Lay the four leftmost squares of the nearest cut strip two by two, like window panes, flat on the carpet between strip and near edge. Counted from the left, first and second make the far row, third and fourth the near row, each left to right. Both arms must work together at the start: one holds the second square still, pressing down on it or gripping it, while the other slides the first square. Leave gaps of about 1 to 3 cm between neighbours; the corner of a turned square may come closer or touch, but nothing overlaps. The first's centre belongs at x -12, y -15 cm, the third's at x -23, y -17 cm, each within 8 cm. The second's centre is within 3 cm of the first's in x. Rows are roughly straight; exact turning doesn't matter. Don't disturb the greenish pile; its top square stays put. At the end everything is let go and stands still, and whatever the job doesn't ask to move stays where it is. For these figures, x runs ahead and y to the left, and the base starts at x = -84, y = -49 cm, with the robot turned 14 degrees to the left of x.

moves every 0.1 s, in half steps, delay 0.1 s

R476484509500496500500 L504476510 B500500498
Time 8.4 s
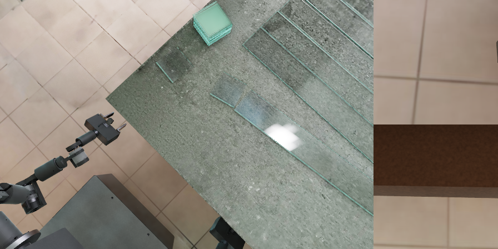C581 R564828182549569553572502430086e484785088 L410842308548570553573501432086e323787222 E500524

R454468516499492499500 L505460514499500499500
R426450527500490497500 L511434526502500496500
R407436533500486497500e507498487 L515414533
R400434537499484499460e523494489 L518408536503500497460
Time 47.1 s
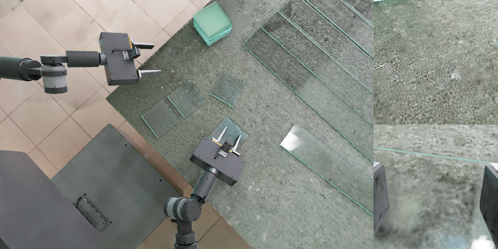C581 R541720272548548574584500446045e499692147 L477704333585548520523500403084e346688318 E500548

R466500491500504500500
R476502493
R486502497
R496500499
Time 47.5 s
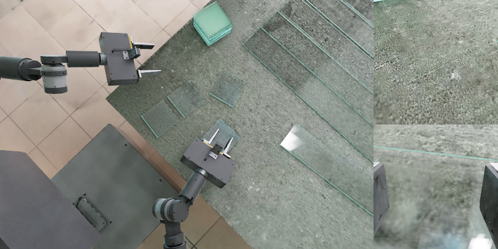C581 R534720270549548573583500444045e494693147 L477704333585548520523500403084e346688318 E500548

hold
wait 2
R490502499
R482502496
R472502491500502500500
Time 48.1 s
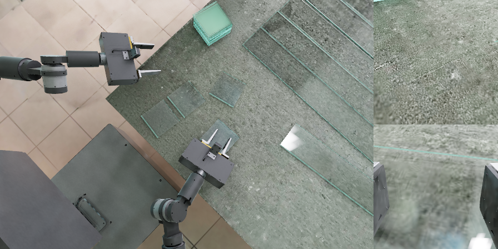C581 R533720270549548573583500444045e493693147 L477704333585548520523500403084e346688318 E500548

R465502490
R462502493500502500500
R462502490
R462500490500504500500
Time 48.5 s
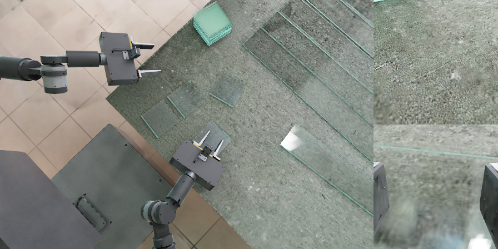C581 R526720268551547572582500442045e487694146 L477704333585548520523500403084e346688318 E500548

R462502490
R460500491
R462500493499502501500
R463500491
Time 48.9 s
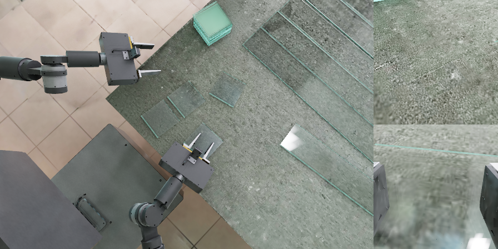C581 R518720266552548571581500441045e481694145 L477704333585548520523500403084e346688318 E500548

R462500490500502500500
R462500490500504500500
R462500493
R462500493
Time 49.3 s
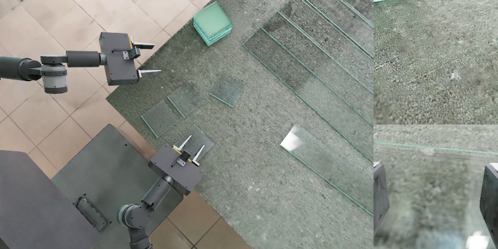C581 R509720264553548569579500439045e475694144 L477704333585548520523500403084e346688318 E500548

R463500491500502500500
R462502490
R462502490500504500500e493498501
R470500493e500500506
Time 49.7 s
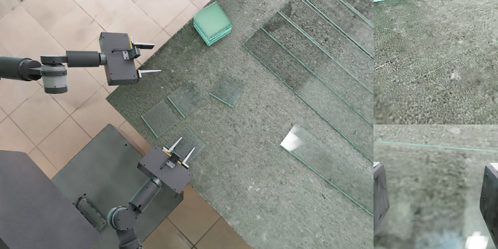C581 R501720263555548569578500438045e471694143 L477704333585548520523500403084e346688318 E500548

R477500494
R489500497
hold
hold
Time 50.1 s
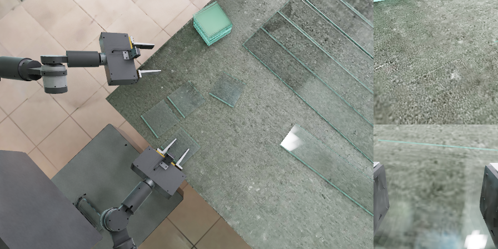C581 R497720262555548568578500437045e470693144 L477704333585548520523500403084e346688318 E500548

hold
R500488500
R500474500
R518470518500494500500
R537468537500490500500
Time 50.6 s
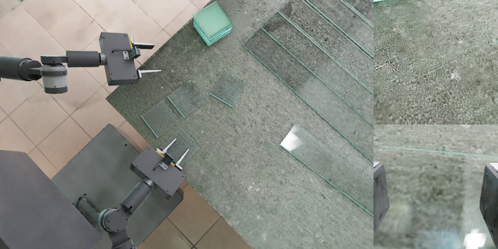C581 R498718262554549568578499438045e471693145 L477704333585548520523500403084e346688318 E500548

R561474561501484501500
R579482582501478501500e599500548
R588486588501476499500e610490554
R588490588501476499500
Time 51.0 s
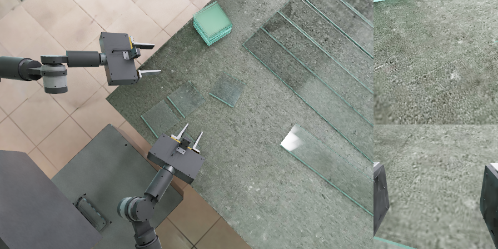C581 R511713277543549576587500450045e485693154 L477704333585548520523500403084e346688318 E500548

R588490588501478501500
R588490588501478501500
R578490578501480499500
R569490569501482499500
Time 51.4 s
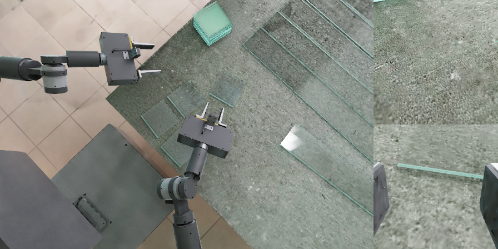C581 R529713295529549582594500466045e506687165 L477704333585548520523500403084e346688318 E500548

R551492551501486501500
R535492535501492501500
R518496518
R504496504
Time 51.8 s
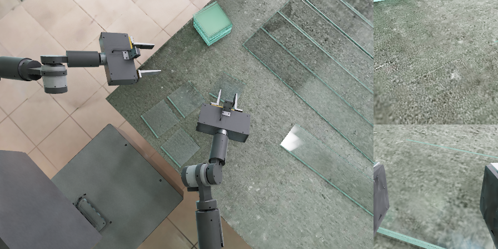C581 R538712305522548585597501475045e516680172 L477704333585548520523500403084e346688318 E500548

hold
hold
R506510520
R511520540
R508522545
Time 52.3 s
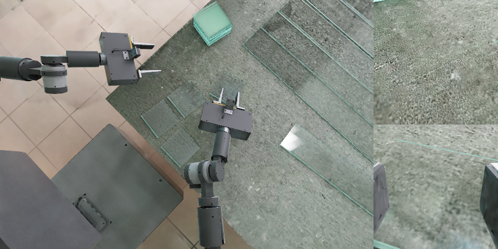C581 R540714308522549584597500474045e516678175 L477704333585548520523500403084e346688318 E500548

R508526545
R507522530
R501516516
R499512507
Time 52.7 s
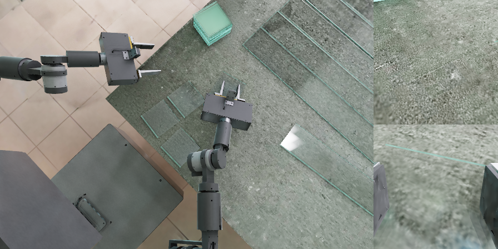C581 R542720316522549585597500475045e513675183 L477704333585548520523500403084e346688318 E500548

R497508503
R499506501
hold
hold
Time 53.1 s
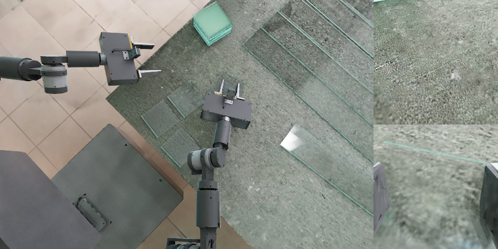C581 R542720317522548585597500475045e512675184 L477704333585548520523500403084e346688318 E500548

hold
R506502489
R509506477500504500500
R514504466500508500500
R516502459500510500500
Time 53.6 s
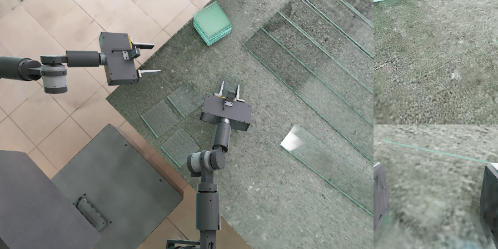C581 R542720313523547585596500473045e511678181 L477704333585548520523500403084e346688318 E500548

R514504455497512500500
R510504453497510500500
R503504452500510500500
R496502453500510500500
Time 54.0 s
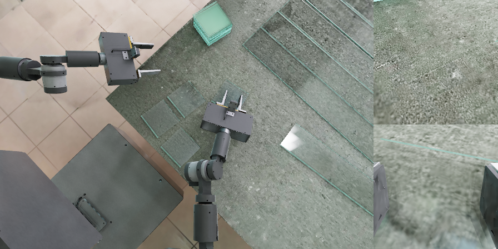C581 R544720304530547583594500465045e509683173 L476704333585548520524500403084e346688318 E500548

R485504456500510500500
R478504460500510500500
R472502466499510501500
R468502467499510501500
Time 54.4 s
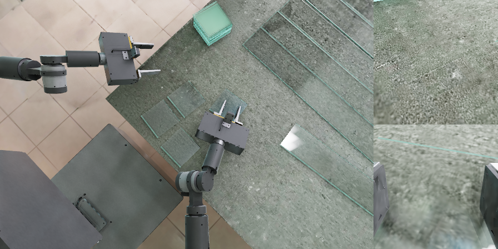C581 R542720296536547580591500459045e504688166 L476704333585548520524500403084e346688318 E500548

R466502469500510500500
R468504470500510500500
R468504470499510501500
R466502469499510501500
